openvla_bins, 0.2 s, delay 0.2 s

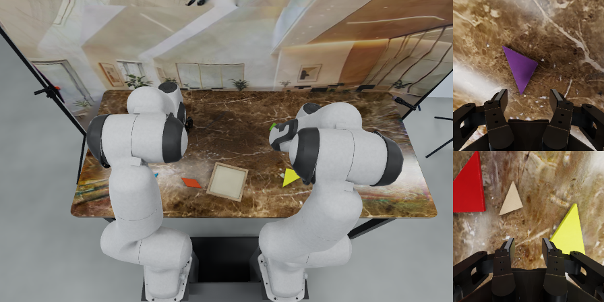R 296 12 1216, -1 48 88, 23 85 -46, 37. L -215 -75 1264, -1 48 88, 86 -45 25, 56. Camera 1144, 1 -48 -88

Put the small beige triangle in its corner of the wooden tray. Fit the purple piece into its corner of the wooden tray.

138 123 133 127 137 142 112 122 125 132 129 121 116 167
